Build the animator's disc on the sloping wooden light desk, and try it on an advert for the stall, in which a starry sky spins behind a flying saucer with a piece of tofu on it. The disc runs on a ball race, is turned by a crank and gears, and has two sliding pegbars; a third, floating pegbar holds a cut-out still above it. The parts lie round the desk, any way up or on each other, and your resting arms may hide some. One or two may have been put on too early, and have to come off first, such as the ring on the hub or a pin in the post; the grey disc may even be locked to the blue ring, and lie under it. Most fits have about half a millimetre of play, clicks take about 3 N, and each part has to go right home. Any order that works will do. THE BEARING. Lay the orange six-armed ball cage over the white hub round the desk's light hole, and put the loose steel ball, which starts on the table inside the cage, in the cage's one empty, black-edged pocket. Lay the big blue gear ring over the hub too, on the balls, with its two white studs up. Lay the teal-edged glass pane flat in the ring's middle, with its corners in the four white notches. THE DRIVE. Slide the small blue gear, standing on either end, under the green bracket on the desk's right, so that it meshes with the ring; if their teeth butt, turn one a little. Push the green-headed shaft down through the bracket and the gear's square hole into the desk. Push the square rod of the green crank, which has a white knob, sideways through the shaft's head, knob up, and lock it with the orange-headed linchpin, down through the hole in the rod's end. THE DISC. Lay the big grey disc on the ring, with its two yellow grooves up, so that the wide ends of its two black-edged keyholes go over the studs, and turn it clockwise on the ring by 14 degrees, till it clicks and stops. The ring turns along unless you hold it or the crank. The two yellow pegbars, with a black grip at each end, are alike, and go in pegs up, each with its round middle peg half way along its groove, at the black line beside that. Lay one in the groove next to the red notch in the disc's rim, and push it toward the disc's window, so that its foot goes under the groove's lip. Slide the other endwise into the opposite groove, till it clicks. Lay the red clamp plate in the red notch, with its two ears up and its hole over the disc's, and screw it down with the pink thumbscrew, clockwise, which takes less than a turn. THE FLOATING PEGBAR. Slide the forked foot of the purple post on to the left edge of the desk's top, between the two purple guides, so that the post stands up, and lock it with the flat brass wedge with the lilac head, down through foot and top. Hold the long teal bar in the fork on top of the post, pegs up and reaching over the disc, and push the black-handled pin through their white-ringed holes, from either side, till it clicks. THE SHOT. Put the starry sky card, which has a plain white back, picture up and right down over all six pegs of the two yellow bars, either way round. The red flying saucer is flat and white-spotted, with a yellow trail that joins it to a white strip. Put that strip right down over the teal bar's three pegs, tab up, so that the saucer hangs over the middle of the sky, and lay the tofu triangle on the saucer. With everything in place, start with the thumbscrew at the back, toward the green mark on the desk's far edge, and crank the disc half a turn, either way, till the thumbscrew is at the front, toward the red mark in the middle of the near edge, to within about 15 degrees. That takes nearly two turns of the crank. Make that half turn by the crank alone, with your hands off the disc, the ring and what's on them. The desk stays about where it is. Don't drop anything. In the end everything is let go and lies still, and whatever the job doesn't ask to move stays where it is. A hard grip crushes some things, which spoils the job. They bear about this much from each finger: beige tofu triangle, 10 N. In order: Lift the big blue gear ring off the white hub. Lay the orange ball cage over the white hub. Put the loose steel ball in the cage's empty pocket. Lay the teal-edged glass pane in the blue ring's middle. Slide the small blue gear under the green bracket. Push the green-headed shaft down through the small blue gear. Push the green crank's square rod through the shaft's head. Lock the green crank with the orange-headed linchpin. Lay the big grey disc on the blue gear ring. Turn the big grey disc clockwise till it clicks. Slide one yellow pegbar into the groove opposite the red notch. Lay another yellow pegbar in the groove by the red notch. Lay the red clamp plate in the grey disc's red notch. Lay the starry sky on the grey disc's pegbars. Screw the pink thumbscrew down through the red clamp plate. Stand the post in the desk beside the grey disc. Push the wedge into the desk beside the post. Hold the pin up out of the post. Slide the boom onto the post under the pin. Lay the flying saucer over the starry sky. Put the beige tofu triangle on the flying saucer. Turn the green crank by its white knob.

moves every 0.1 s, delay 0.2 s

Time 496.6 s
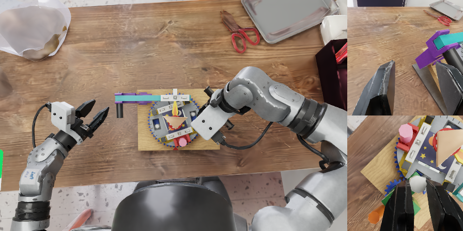C576 R521648283460591488430478568017e576598261 L457651296553531579585476453043e433630213

R504501491
R504501492
R503500493
R504500494
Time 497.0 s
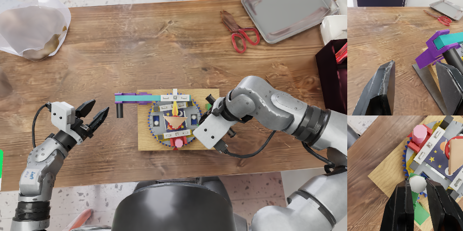C576 R522649280460591488430478568017e577598259 L457651296553531579585476453043e433630213

R505500495
R505500496
R503499498
hold
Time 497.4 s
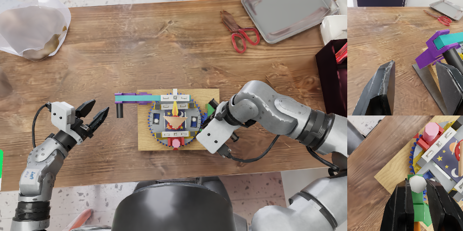C576 R524649277461591487429479568017e579597257 L457651296553531579585476453043e433630213

hold
hold
hold
R500499500500500500516
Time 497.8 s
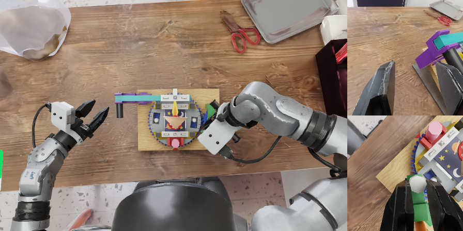C576 R524649277461591487429479567017e579597257 L457651296553531579585476453043e433630213

R500499500500500500516
R499499500500500500512
hold
hold
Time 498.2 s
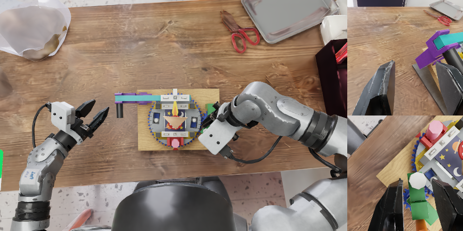C576 R524649277461591487429479568031e579597256 L457651296553531579585476453043e433630213

hold
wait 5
R503488499
R505475499
R509471497498507503500
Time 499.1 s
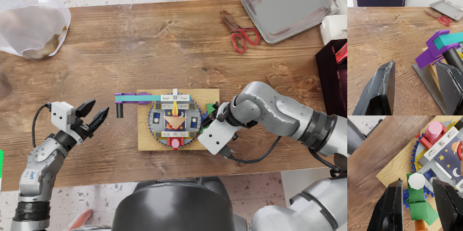C576 R524648278462591488429479567031e580596255 L457651296553531579585476453043e433630213

R512474496495513506500
R513484496493518507500
R511492497493520507500
R510498497493521507500
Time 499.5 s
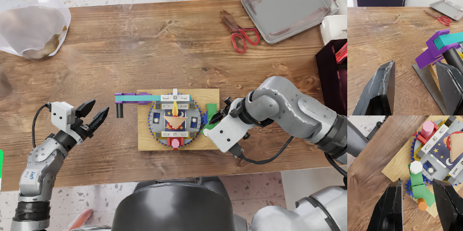C576 R529639277457590490439479576031e582591250 L457651296553531579585476453043e433630213

R511500498493521507500
R511502499493521508500
R512504499493521508500
R513506499493521508500
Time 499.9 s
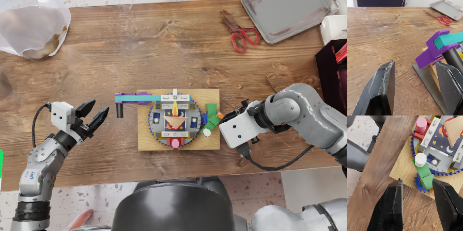C576 R534639276448586496462481590031e585588242 L457651296553531579585476453043e433630213

R513506499493522508500
R514507500493522507500
R514507500493522507500
R515508500493522507500
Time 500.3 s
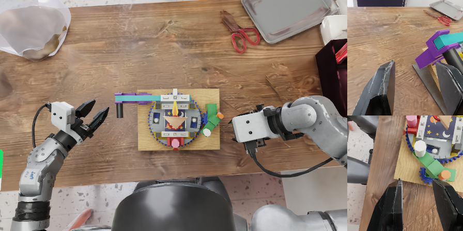C576 R538641276442581503487486598031e586585236 L457651296553531579585476453043e433630213

R516509500493523507500
R517509500493523508500
R519510499493523508500
R521511500494522507500
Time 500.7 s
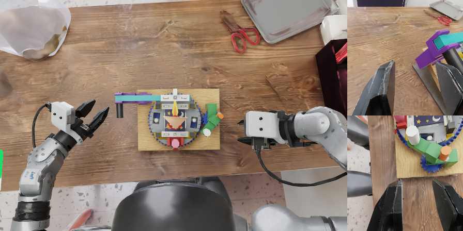C576 R543644275437577513513494599031e586583232 L457651296553531579585476453043e433630213

R522511500494522506500
R522511500494521506500
R521510499495519505500
R516508499496513503500
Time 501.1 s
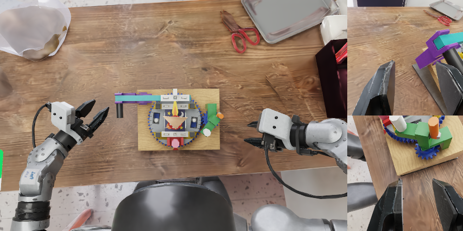C576 R549647275436573523536503593031e585582230 L457651296553531579585476453043e433630213

R515506499497510502500
R515507499497509502500
R515507498497508502500
R513506498498507501500
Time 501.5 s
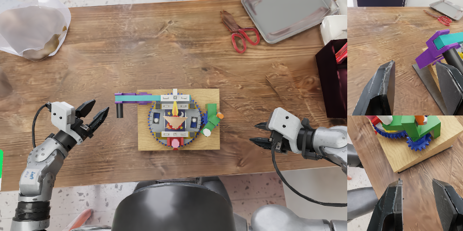C576 R553649275436572528547507588031e585582230 L457651296553531579585476453043e433630213

R512505498498505500500
R511506497498504500500
R511506497498504500500
R511506497498504501500
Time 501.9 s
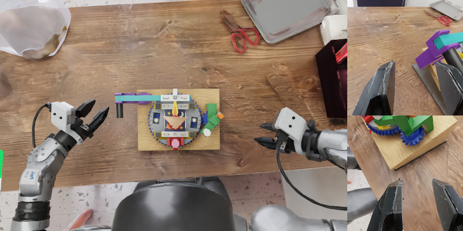C576 R556650276437571531550507586031e585582230 L457651296553531579585476453043e433630213

R510504497498504501500
R507504497498503500500
R506503497498503500500
R505503497498503499500
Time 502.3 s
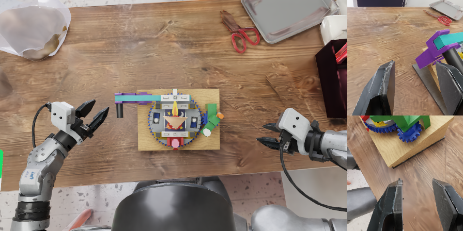C576 R558651276437571531551508585031e586583231 L457651296553531579585476453043e433630213

R505503497498503499500
R505503497498503500500
R504502498
R503501499
hold
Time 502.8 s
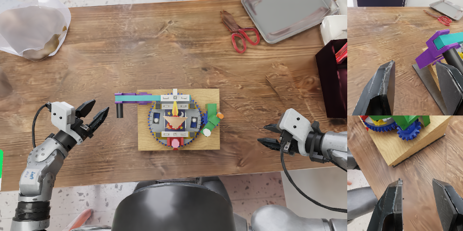C576 R559652275437571532553510584031e586583230 L457651296553531579585476453043e433630213

hold
hold
hold
hold
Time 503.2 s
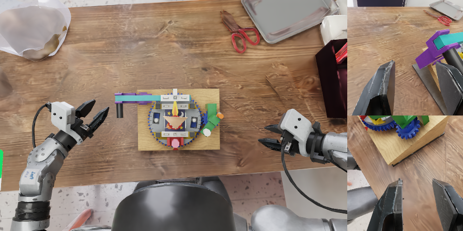C576 R559652275437571532554510584031e586583230 L457651296553531579585476453043e433630213

hold
hold
hold
hold
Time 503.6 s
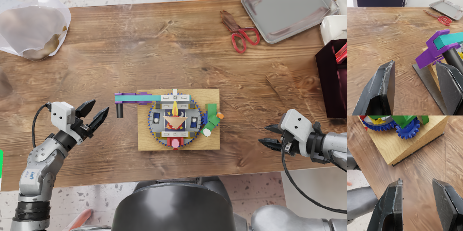C576 R559652275437571532554510584031e586583230 L457651296553531579585476453043e433630213

hold
hold
hold
hold
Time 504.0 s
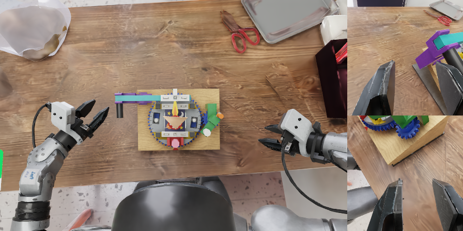C576 R559652275437571532554510584031e586583230 L457651296553531579585476453043e433630213

done
